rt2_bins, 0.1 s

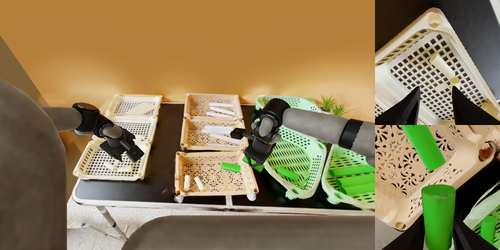R 438 -183 98, -2 0 -100, 73 -68 -2, 29. L 459 294 105, 1 0 -100, -79 61 0, 36. Base. Camera 64 60 677, 70 0 -72, 0 -100 0

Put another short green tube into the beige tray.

0 124 136 128 128 129 133 186 130 139 129 129 128 133 150 128 128 128
